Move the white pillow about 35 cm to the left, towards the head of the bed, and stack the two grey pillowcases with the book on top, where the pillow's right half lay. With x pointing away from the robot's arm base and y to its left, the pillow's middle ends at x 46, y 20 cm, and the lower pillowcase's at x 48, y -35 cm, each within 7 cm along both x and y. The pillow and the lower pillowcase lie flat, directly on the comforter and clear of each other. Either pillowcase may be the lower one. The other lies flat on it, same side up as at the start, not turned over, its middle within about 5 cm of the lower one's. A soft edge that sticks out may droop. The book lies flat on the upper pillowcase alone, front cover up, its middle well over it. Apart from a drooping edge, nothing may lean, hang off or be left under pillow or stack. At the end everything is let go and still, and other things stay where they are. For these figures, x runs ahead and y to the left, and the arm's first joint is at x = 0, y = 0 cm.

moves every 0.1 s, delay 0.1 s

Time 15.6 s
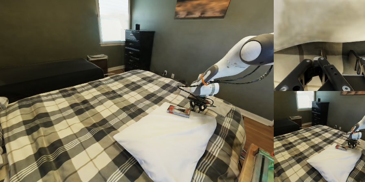C531 R639657430509599490435513575044e626510353

R476497473
R475497470
R473498467498501500500
R472498464497502500500
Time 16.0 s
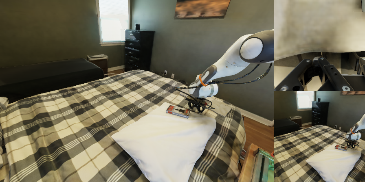C531 R634657424510599490435514575044e622507351

R470498463497502500500
R468498461496501500500
R468498462497501500500
R470498463497501501500
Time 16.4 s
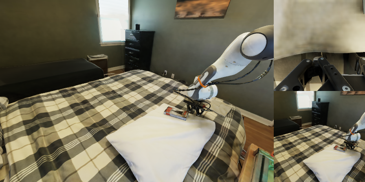C531 R629657419511599489437515576044e619505349

R464499456497502501500e486483486
R457498450497502501500
R457499451497501502500
R458499450497502502500e485483484
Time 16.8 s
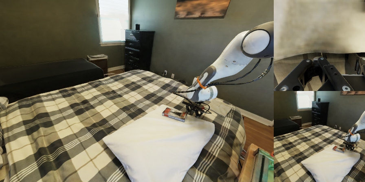C531 R625657414512599490438515577044e616502346

R451499443497503502500
R452499446497503503500e485481482
R448498441497503503500
R451498447497502504500
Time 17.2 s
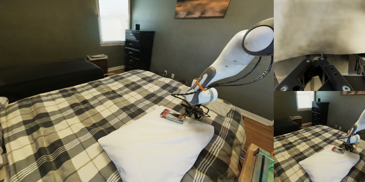C531 R619658405511599490440515579044e613500344

R459498456498502504500
R465496462499502503500
R467495466500502503500
R464495464500502503500e492487486
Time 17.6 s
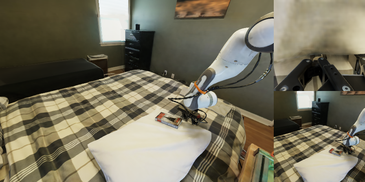C531 R610659395510599489442514580044e609497340

R456495458500503503500
R455494459500502503500
R459493464499502503500
R462492468499502502500
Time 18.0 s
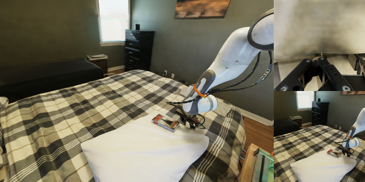C531 R600659384509599490444513582044e605495337

R464492470498502502500
R464493471
R476481483
R488468493499500501500
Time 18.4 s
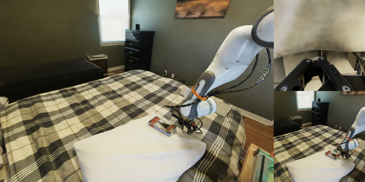C531 R594659376509599489446514583044e603492333

R498446502
R505428506
R505437504
R502454499
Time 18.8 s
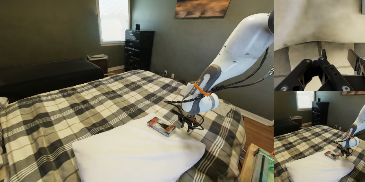C531 R594646379508599490446512584044e605486327

R499475493497499500500
R498489491497499499500
R500500500500500500500
R500500500
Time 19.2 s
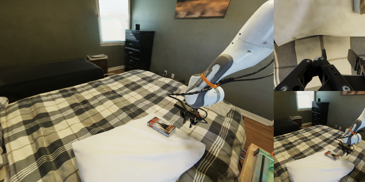C531 R594641377506599490447512584044e608480322

R500499503
R499499503
R498498504
R498498505
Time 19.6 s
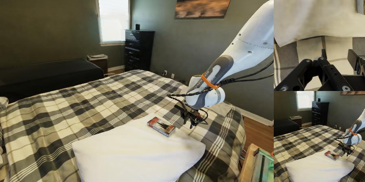C531 R594641377507599490447512584044e608480322

R498498505
R498498505
R498498505
R498498505
R498498505
R498498504
R498498504
R499498503
R499499502
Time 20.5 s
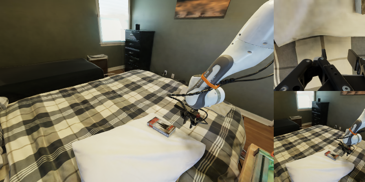C531 R594641377506599491447511584044e608480322

R499499502
R499499501
R499499501
hold
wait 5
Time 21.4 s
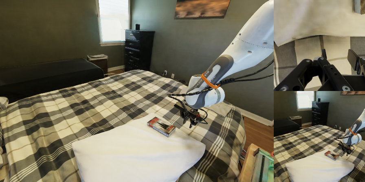C531 R594641378506599491447511584044e608480323

hold
hold
hold
R494494502
R487489504
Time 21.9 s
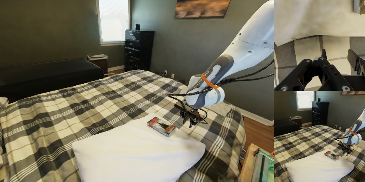C531 R594641378506599491447511584044e609480322

R468475511
R452463516
R442464519499489501500
R439471519499479503500
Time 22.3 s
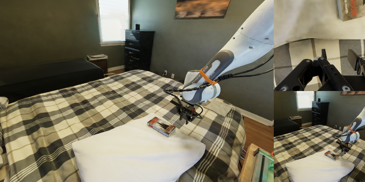C531 R583632383505599491445510583044e608479320

R445485517499466504505
R452497515499457505505
R456507516499451506506
R457514518499448506500
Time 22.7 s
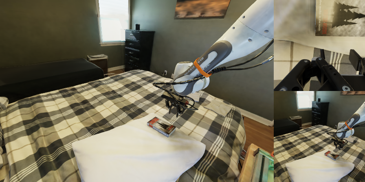C531 R567626387503600494422506563050e607478319

R456518520499447507505
R454519521499447507500
R452519521499447507506
R451519521499447507500
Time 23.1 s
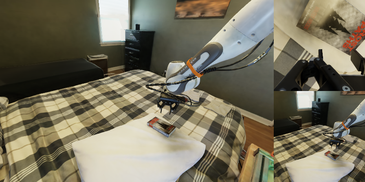C531 R555627392499600495401500517055e605483324

R451519520499446507505
R451519519499446507500
R453519518499449507505
R454519518499451507500
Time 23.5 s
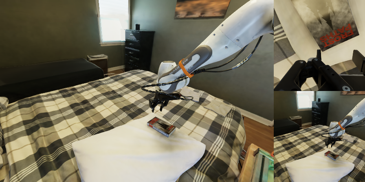C531 R539629397494600494409493459061e604490332

R463518514498461506500
R471517511498470504500
R482516506498481502500
R489514502498488501500
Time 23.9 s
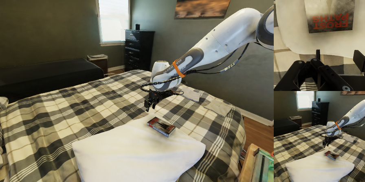C531 R531631402492599492426489433063e603496337

R493513499498493501500
R495511497498495501500
R496511497498496500500
R497510496498496500500
